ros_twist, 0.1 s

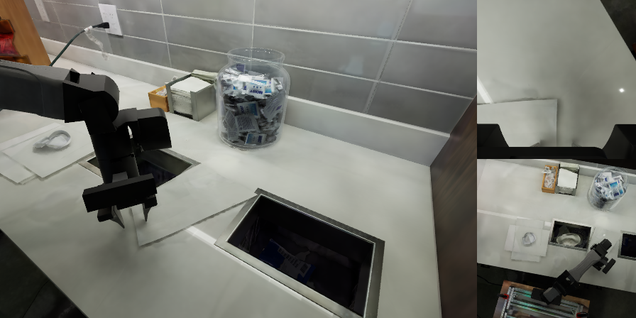R 301 -229 19, -20 -30 -93, -89 46 4, 39. Camera 165 -571 410, 66 44 -60, 57 -82 3

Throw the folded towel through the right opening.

twist: {linear: {x: -0.003, y: 0.001, z: -0.005}, angular: {x: -0.01, y: -0.02, z: 0.00}}
gripper: {position: 0.040}
